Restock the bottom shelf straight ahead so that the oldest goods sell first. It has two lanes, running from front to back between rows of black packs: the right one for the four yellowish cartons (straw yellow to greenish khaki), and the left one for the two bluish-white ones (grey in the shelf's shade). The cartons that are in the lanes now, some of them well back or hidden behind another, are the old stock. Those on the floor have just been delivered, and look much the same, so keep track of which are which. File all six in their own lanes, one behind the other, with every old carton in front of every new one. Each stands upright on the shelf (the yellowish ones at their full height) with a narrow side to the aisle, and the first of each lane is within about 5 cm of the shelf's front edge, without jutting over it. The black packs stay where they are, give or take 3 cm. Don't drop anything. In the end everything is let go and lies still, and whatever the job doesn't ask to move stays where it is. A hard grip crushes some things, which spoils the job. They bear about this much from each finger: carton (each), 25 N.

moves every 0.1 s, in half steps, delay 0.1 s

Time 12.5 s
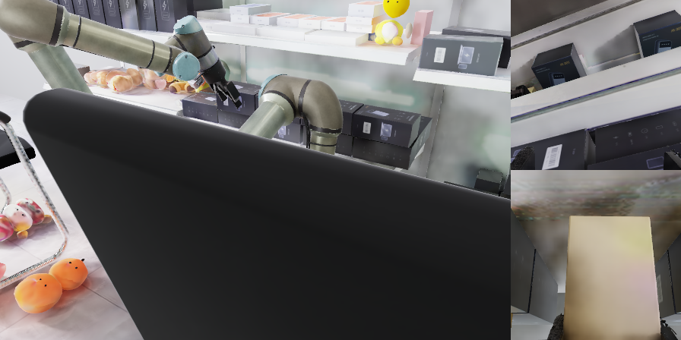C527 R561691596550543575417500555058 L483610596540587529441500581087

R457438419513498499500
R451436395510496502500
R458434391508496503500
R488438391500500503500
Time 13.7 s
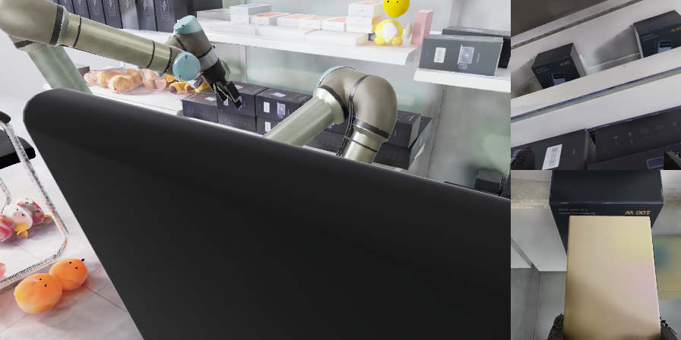C527 R574673558551543574418500557058 L483610596540587529441500581087

R507536510
R500522503
R499510501
hold
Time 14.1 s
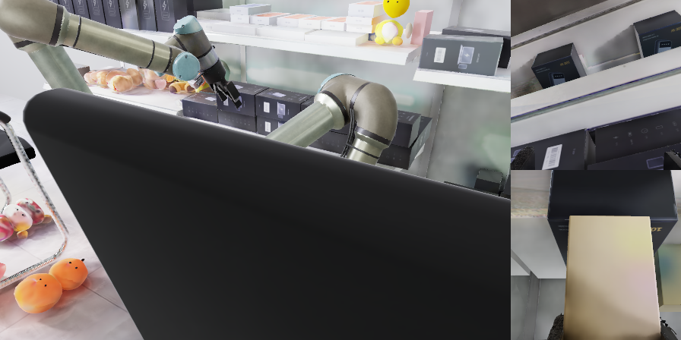C527 R576678560551543574418500557058 L483610596540587529441500581087

hold
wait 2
R499502499499500501515
R499500499499500501515
R493482490500500500515
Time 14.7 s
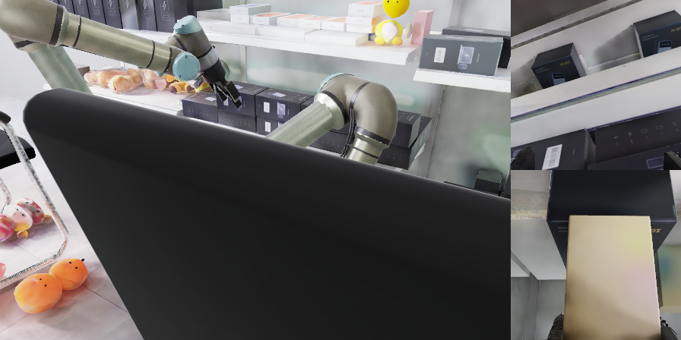C527 R576678560551544574418500557065 L483610596540587529441500581087

R488466481
R479446465497500500500 L510524493501498499500
R476440457493500501500 L517546486503496497500
R488462440474496502511 L531586471504494496500
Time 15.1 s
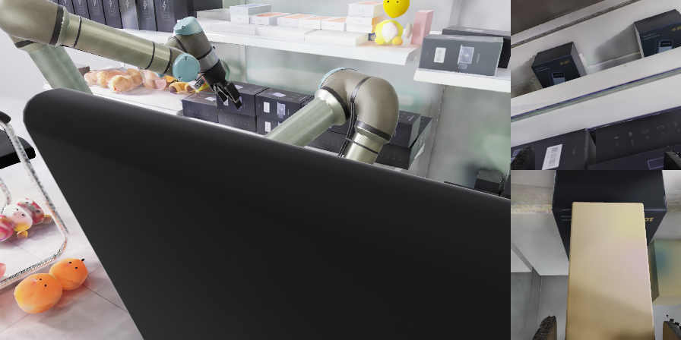C527 R574673557551544574418500557074 L484611596541586530441500581087

R504490431459494503511 L538606462504492493500
R537520419442484494511 L544626451504492493500
R560534411437474488500 L546628449506490492500
R572536405438464481500 L547632448507490493500
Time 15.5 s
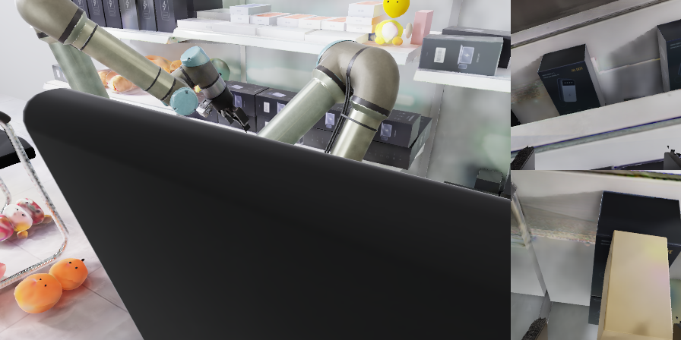C527 R576671543547563562414516549085 L491632588543583535437500577087

R567524405444458478500 L548632449509488495500
R561512407450452476500 L561628462510490496500
R557504411451450474500 L573624476513490493500
R552494415454446472500 L588618497516490491500
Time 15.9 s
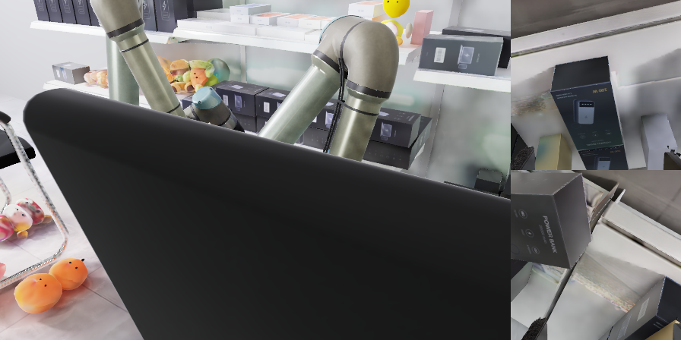C527 R587675527542576550409538519085 L500653580544580542432499573087

R549490418454442472500 L597612507519490488500
R551484422456438470500 L605602525523492484500
R550480428456436470500 L608596530525494482500
R555480430454434469500 L613582545525494480500
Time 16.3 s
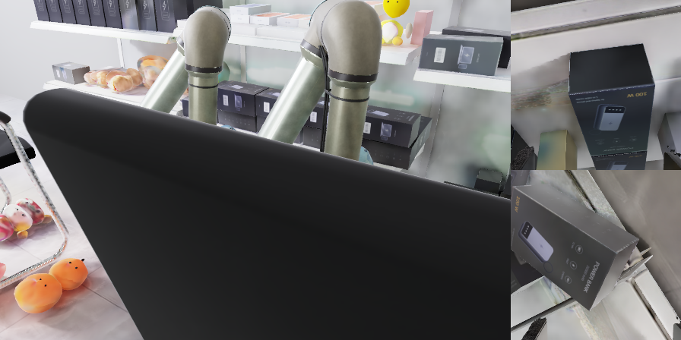C527 R597673510540582540422554467085 L520675583547569555427496568087

R556478431454432469500 L619568553523494478500
R558482430456432470500 L622550563521492475500
R559482428457430472500 L624538568519492477500
R562486428457428472500 L622526563516490479500
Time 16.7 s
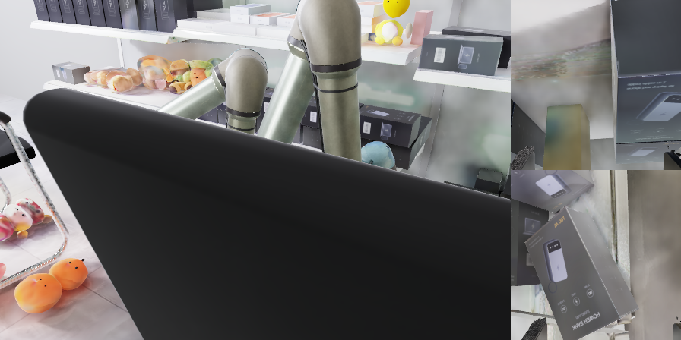C527 R607670498540585534458550424085 L542687593554552566423497564087

R562488428457428472500 L618522556515488484500
R562490428458428473500 L594522536512486489500
R562490428458428473500 L570526522507488493500
R559490431460430475500 L532518505503492497500
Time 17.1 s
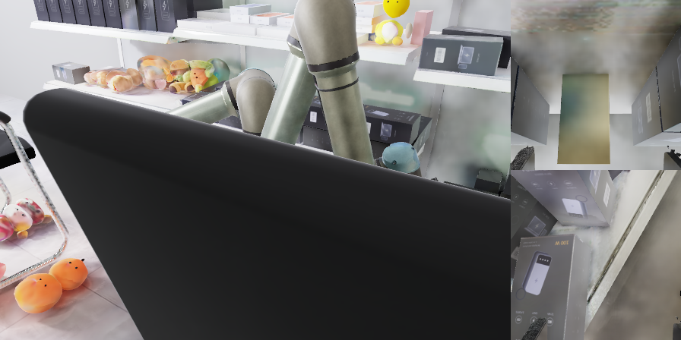C527 R619667485541587529506529405085 L562691602553540575418500558087

R556492434463432475500 L514508500
R541496448469446482500
R532496461478460485500
R515498481489480494500
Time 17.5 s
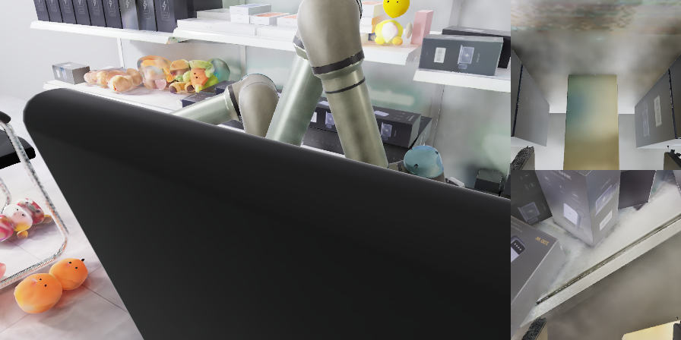C527 R628666474543587526546504411085 L565692603551539576417500556087

R507500490496492498500
hold
hold
hold
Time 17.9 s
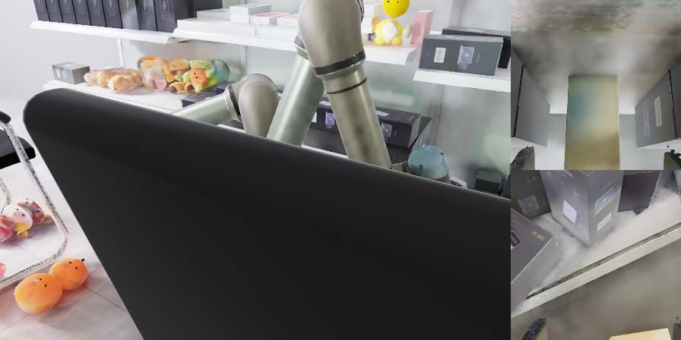C527 R629666472542587526551500414085 L565693602551539576417500556087

hold
L515504522
L530508543
L551516575500498500500
L564520588501496501500
L559520584
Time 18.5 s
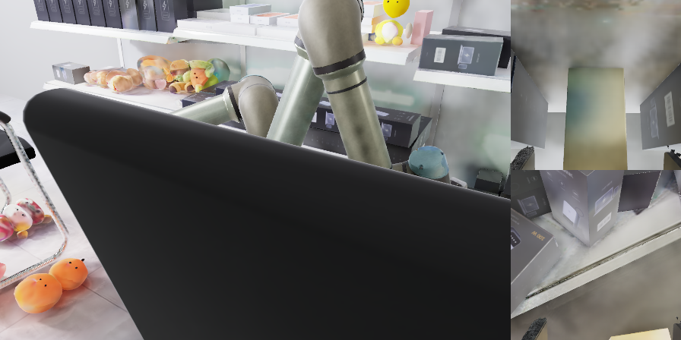C527 R629666472542587526551500414085 L572694611551539576417500555087

L546516569
L528512548
L521510537
L509506519500500500470
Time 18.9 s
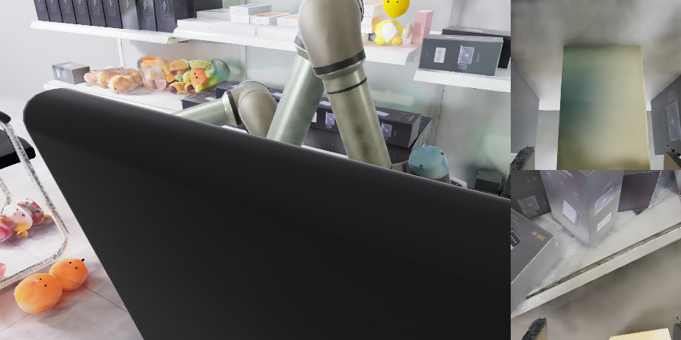C527 R629666472542587526551500414085 L580696623550539577416500555087

L502504511500500500470
L498502504500500500471
L498502504500500500486
L495492494
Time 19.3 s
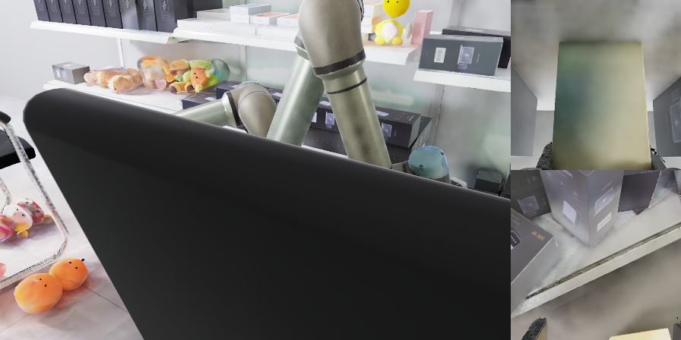C527 R629666472542587526551500414085 L581697624550539577416500555058

L488482484
L478476471
L474478461
L483486473
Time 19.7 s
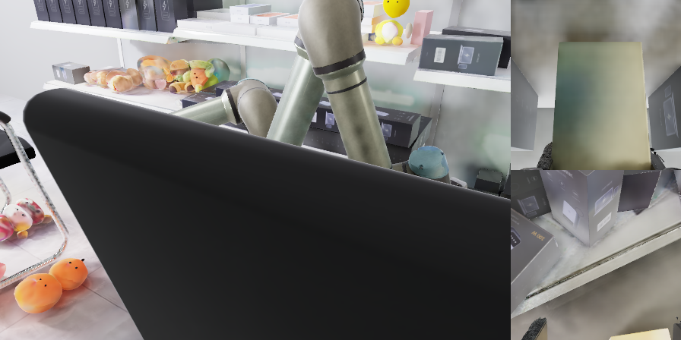C527 R629666472542587526551500414085 L578694621550539577416499555058

L493492487
L503496500
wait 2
L486482488507500490500
L471468475513500482500
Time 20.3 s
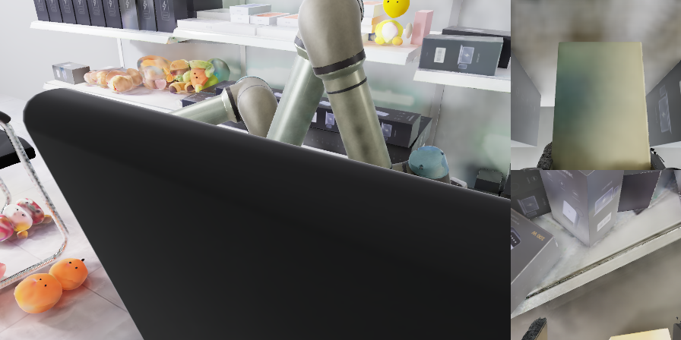C527 R629666472542587526551500414085 L577693618550538577416500555058

L440458439511510476500
L419458414501518477500
L403462391485528481500
L403466385478530485500
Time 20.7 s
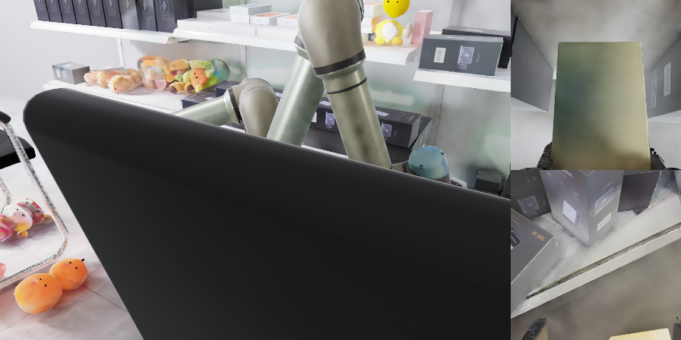C527 R629666472542587526551500414085 L565685607561528575421509561058

L399468383472532491500
L401462385472530496500
L395448412481516504500
L395436434494502508500
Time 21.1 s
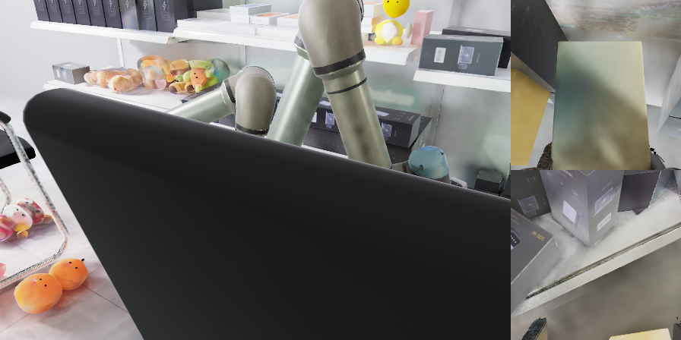C527 R629666472542587526551500414085 L546679586574536557434524571058

L391440489512484516500
L392452525523474522500
L416486568526468525500
L443510583520470522500
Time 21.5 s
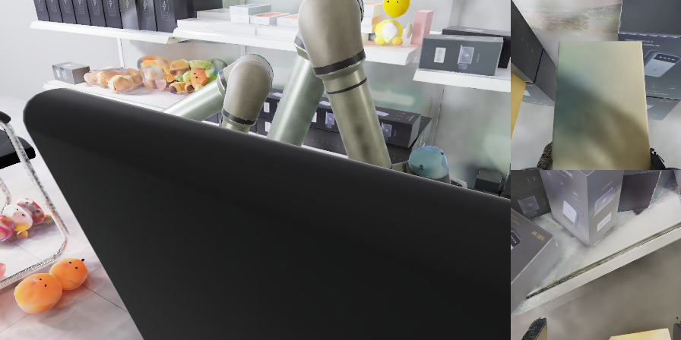C527 R629666472542587526551500414085 L527669585564538566425512565058

L480536584511480515500
L499546569504488510500
L510544540500496506500
L506536521
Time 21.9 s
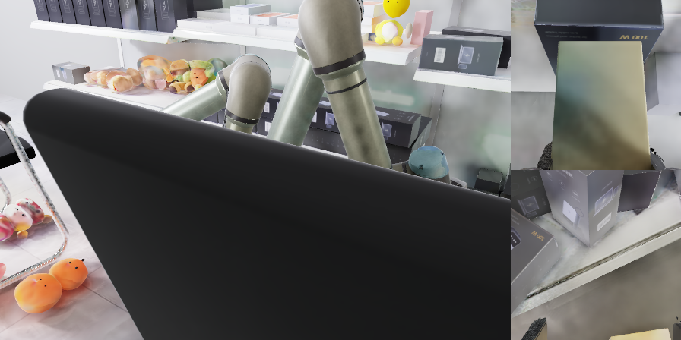C527 R629666472542587526551500414085 L523674598552539576417501556058

L503522506
L501510504
hold
hold
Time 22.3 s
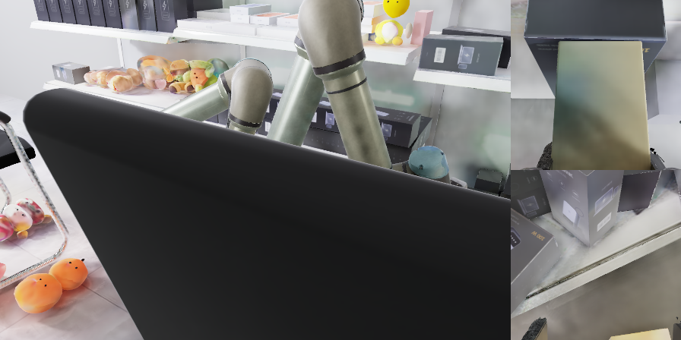C527 R629666472542587526551500414085 L524678600552539576417500556058

hold
R503512497501514504500 L497500500500500500515
R506524495500526508500 L497500500500500500515
R512548489499546517500 L492484491500500500515
R513562485499558523500 L488468481
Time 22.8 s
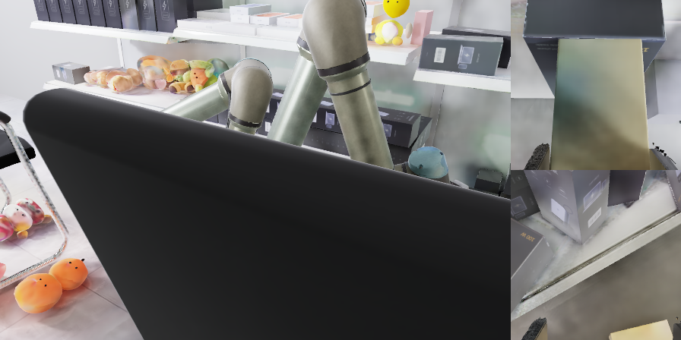C527 R630668471542588521541502409085 L524677600551539576417500556071

R513580479501572524500 L478450468
R511586479501576521500 L473444462500502500500
R506596475502580517500 L456466459494510503511
R504600472504580513500 L446490460490516504511
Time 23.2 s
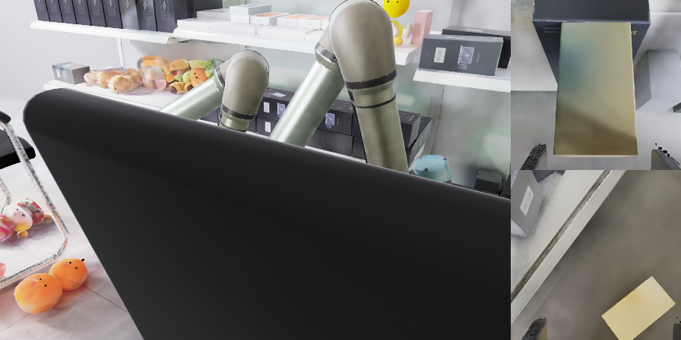C527 R632680468535593506503505400085 L520670595552539576417500556073

R498606472503580509500 L444542487493522504511
R497606476501580507500 L451576515500522503500
R493600487496576504500 L436598552504516502500
R493594496491572503500 L420592567503508500500
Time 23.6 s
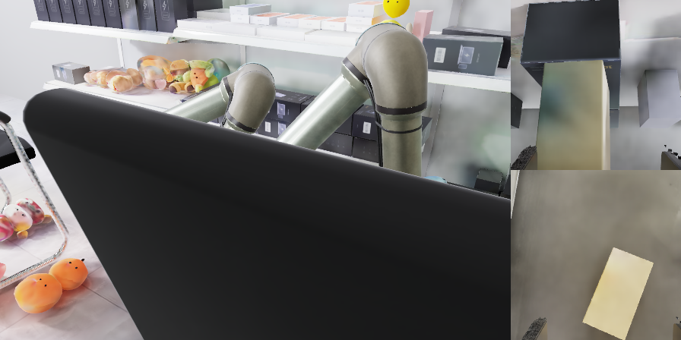C527 R633701462527596489447505415085 L510677593560543567426500567084

R493572507489552500500 L423568591501496501500
R493554510487538498500 L441546604500488503500
R494526508493516498500 L486528620499480501500
R496512504497508500500 L518524625497478500500
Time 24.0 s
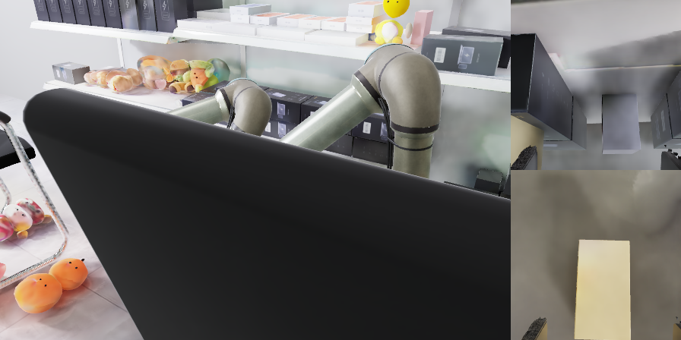C527 R632713463522594474423500436085 L497689610558543569424499565084

L544520596499482499500
L543522561499488499500
L529514522
L512508507
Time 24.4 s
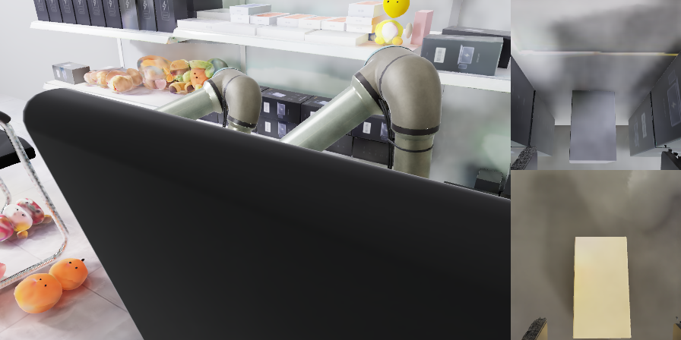C527 R631714463521594473422500437085 L504693626551543574417500556084

hold
hold
R503526497 L512504519
R506550495 L526508536500502500500
R509588489 L549510570506506497500
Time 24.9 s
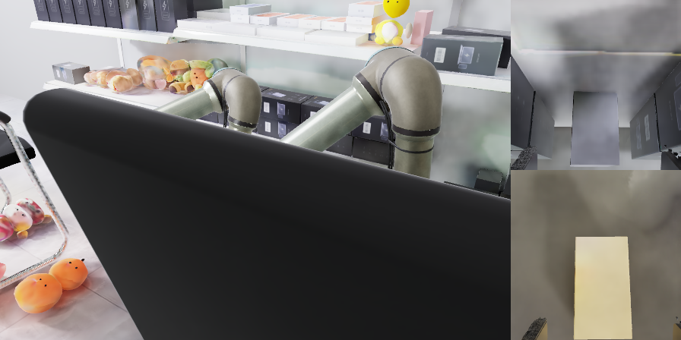C527 R632716463521594473422500437085 L506694628551544574417500556084

R512606486 L561508585509510495500
R510602488 L567512598509510495500
R507582490 L565516596506508495500
R503554494 L554516578
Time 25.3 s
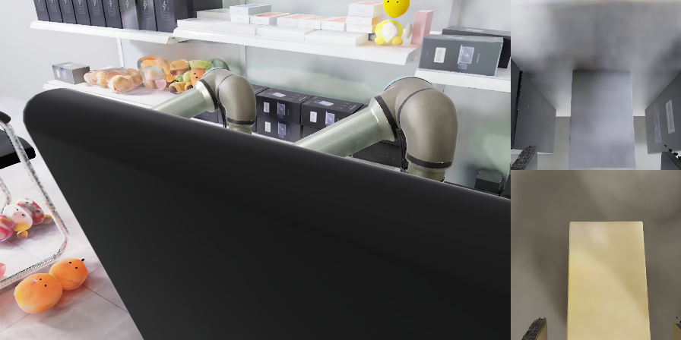C527 R634733461521594473422500438085 L517696644556539573420500561084

R502542496 L542514562
R499522499500498500474 L526510539
R499514499500498500474 L517510530
R499504499500498500474 L508506514499500501474
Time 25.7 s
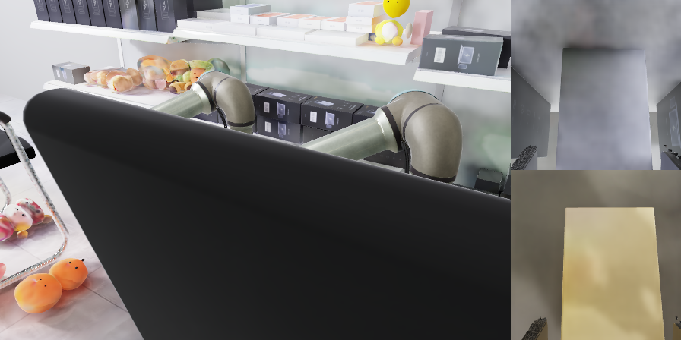C527 R635740460522594473422500437076 L524698655557537573421500562084

R497504500500500500491 L505504509500500500474
R497482500 L501500501500500500474
R497464500 L501498501500500500489
R499442499 L492492491
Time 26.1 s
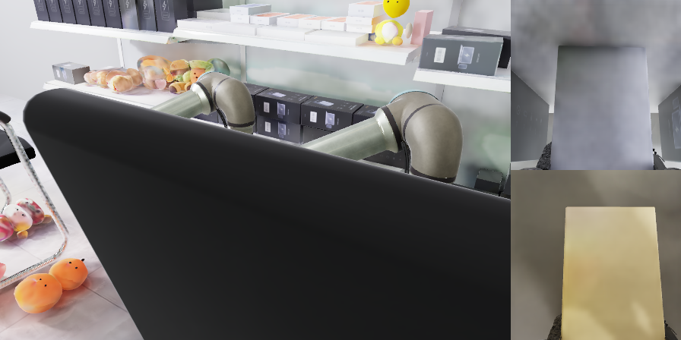C527 R634738460522594473422500437058 L525698656557537573421500562059

R500436500 L486482483
R500456500 L478476468
R500480500 L477476461
L484486471
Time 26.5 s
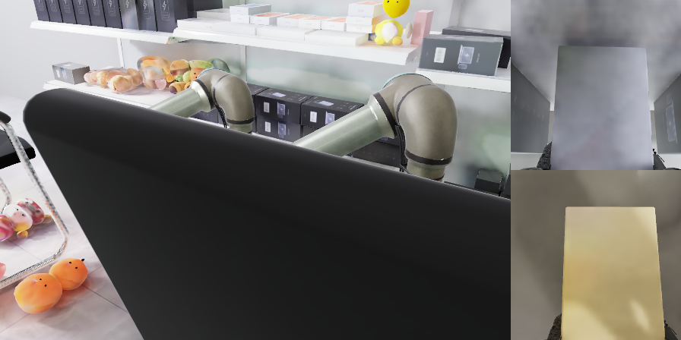C527 R634729460522594473422500437058 L522696653557538573421500562058

L495492489
hold
hold
L489478491506500495500
L477458481510500488500
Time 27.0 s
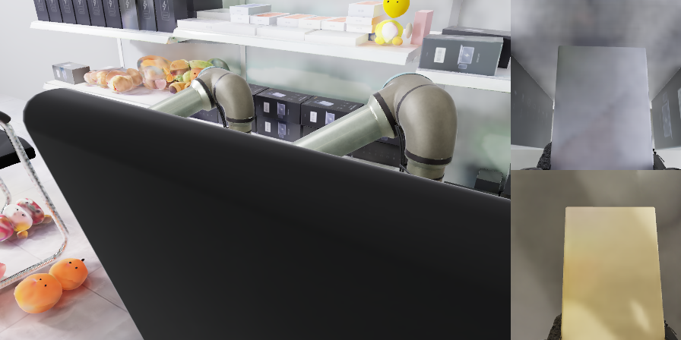C527 R634729460522594473422500437058 L521694650557538573421500562058

L449442449512502483500
L433440426509504483500
L418444404505504485500
L416448398502504487500
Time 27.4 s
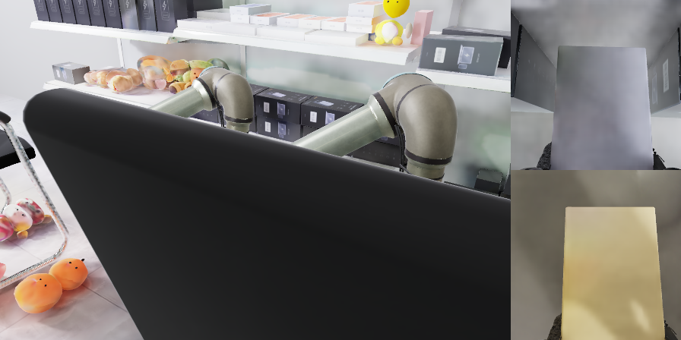C527 R634729460522594473422500437058 L511684640561527574422504563058

L410452398499504493500
L406452402497504494500
L396454433496502501500
L391456460496498507500
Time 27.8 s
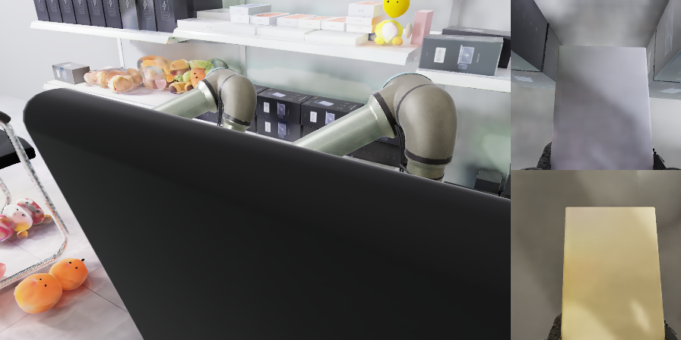C527 R634729460522594473422500437058 L495674622565524573424509565058

L384470507495492515500
L384482534495486518500
L416508565494486520500
L451524573494488517500
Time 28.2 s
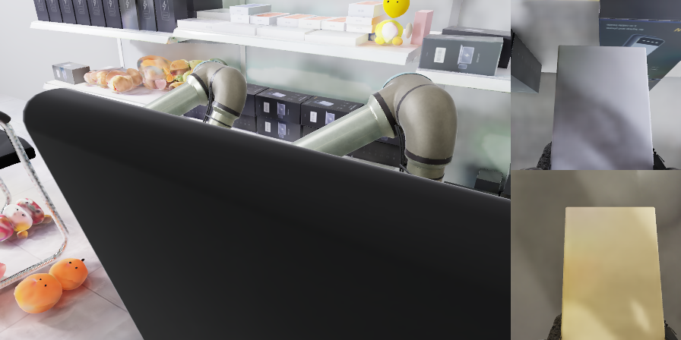C527 R634729460522594473422500437058 L476669622559530575421505561058

L489538568495492510500
L505544553497496506500
L510542529
L505536517
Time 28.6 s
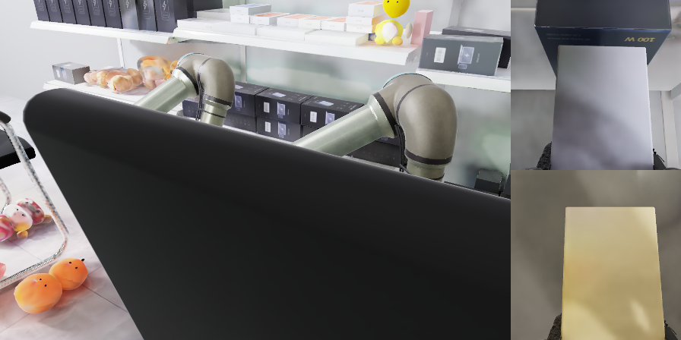C527 R634729460522594473422500437058 L472676634553537577417500556058

L501520504
L500508503
hold
hold
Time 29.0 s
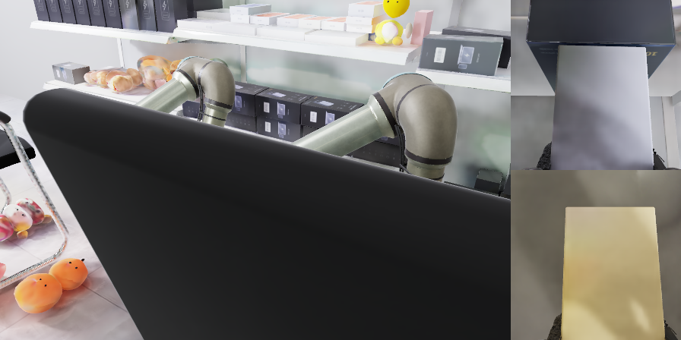C527 R634729460522594473422500437058 L472679636552537577418500557058

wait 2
R478494518504506499500 L499502499500498500515
R456488533509510495500 L499500499500500500515
R422476562515518489500 L493484490500500500515
R403470577519522485500 L488468481
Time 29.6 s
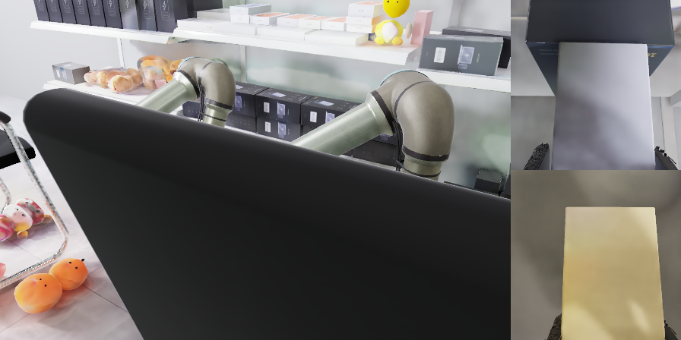C527 R629728464522594476420504440058 L472679636552537577417500556072

R387464592522526485500 L474446469
R387464592522526485500 L467438462
R385460594523526487500 L433460461496496501511
R385460597526526487500 L409488467493494501511
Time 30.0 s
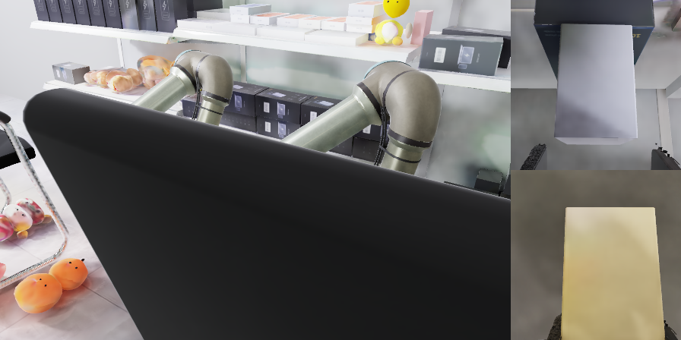C527 R608721480528595484412518455058 L467670630552538577417500556073

R385458597529524487500 L377530486489488502511
R386458598530524488500 L367552498489486502500
R389456598531522490500 L362570508489482502500
R390456602533522491500 L367572510490482501500
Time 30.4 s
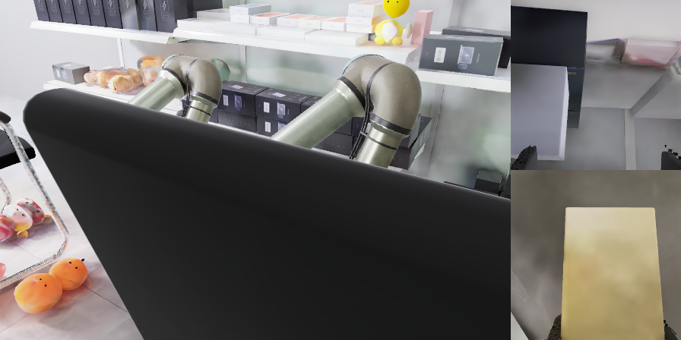C527 R587713498534594496409532474058 L445675627546544577413502550084

R396452606537520490500 L368574508491480503500
R397450607541520491500 L365574505491480503500
R399448608544518494500 L366574497491480503500
R396446608547518497500 L364572490491480503500
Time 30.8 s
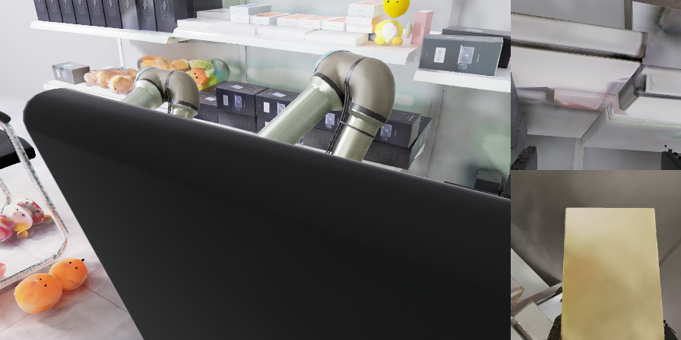C527 R568704517540591514409541495058 L420689629536549580408504539084

R400444610550516500500 L365570479490478504500
R403440610551514502500 L364568471490478504500
R413440615554512505500 L364566466490476504500
R420438619558512506500 L364564463491476505500
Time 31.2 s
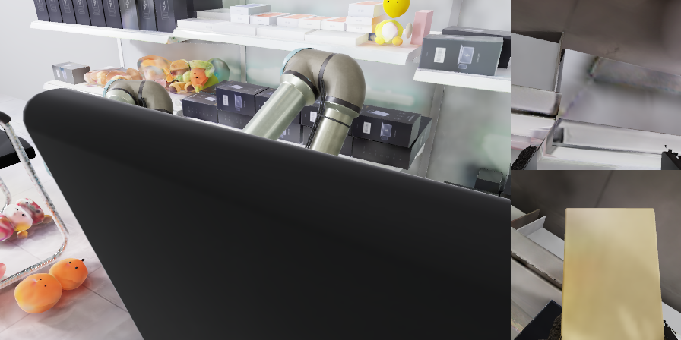C527 R550693538543582537410539518058 L395702624524555580403504526084

R446446633561512506500 L367562460491476505500
R461458640559512508500 L366562459493476504500
R508480643556512505500 L371560459493476504500
R541494637554514502500 L377558459496476504500
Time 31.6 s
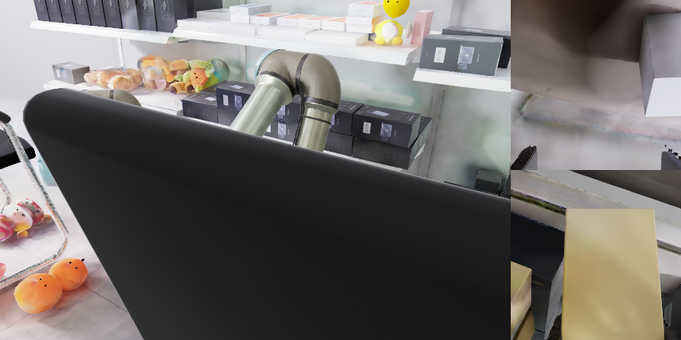C527 R541684559544567560410527535058 L373712618511559580401502513084

R576508631548514499500 L406546467496482504500
R584510627544514500500 L427534475497486503500
R591516623537512501500 L465516489499494501500
R589520622532510502500 L485508495
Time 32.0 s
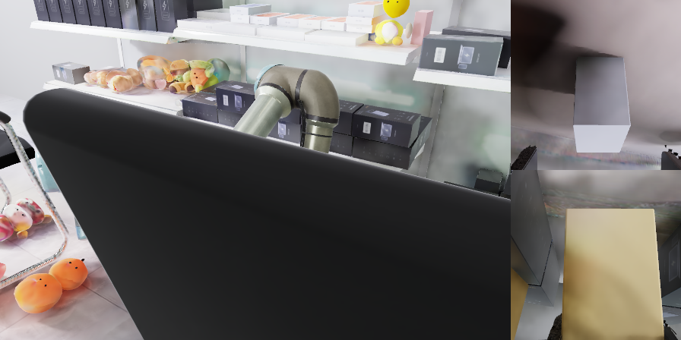C527 R554684587550543575415512551058 L354721611500561579400500500084

R585534617524508505500
R578546613515506508500
R561550588507504507500
R546544567
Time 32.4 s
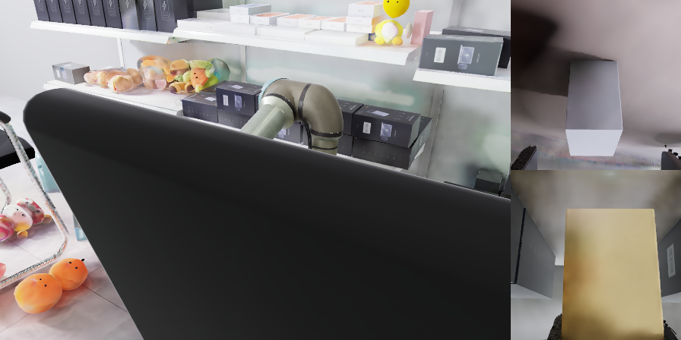C527 R569690609553534578417502556058 L353721611499561579400500499084

R527536538
R519530526
R508520509
R504510504
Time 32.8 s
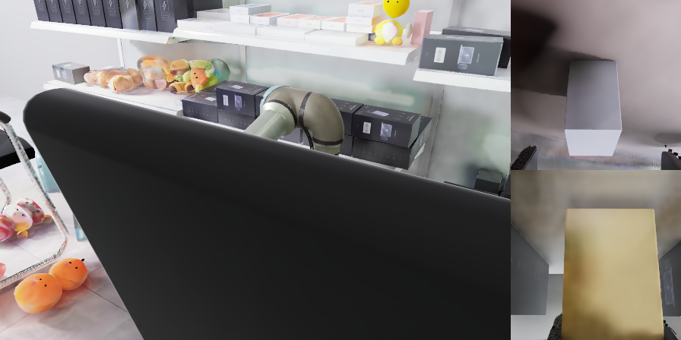C527 R575696616553534578417500556058 L353721611499561579400500499084

R500504497
R499504499
R499504499
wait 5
R500500500500500500515 L501516518
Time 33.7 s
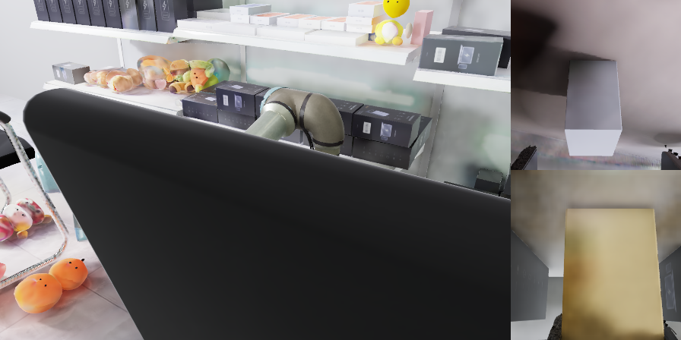C527 R575696616553534578417500556058 L353721611499561579400500499084

R499500499500500500516 L500532538
R489498483500500500515 L502554564
R480496470 L505566575
R458484438 L505562572
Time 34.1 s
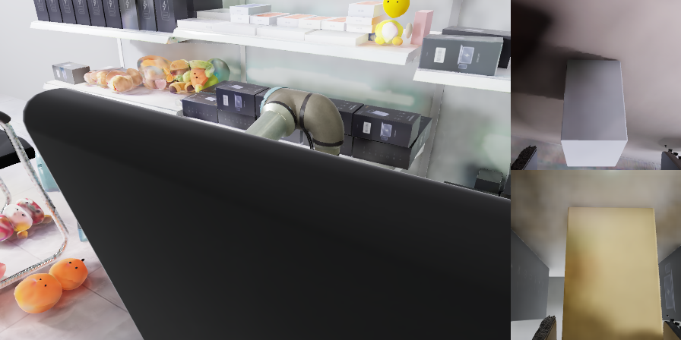C527 R574697615553534578417500556074 L353728619499561579400500499084

R446468419 L502550558
R431458394499502501511 L499532540
R426456389497504500511 L499524528
R419456384497506500510 L500514514499502499474
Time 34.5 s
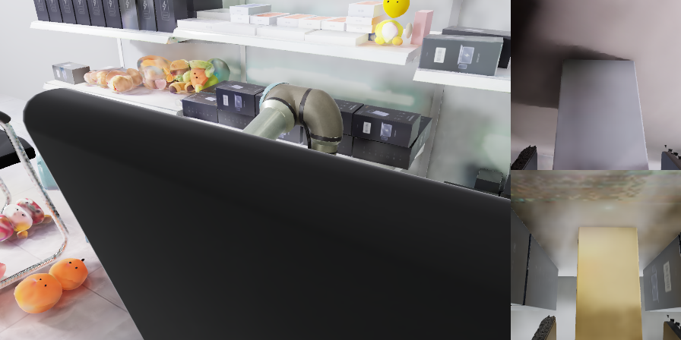C527 R563692599553535577418500557079 L353736629499561579400500499084

R415458385496506498500 L501508507499502499474
R401458403496504501500 L501502501500500500474
R387458420 L499498501501500501489
R370458457 L500478500
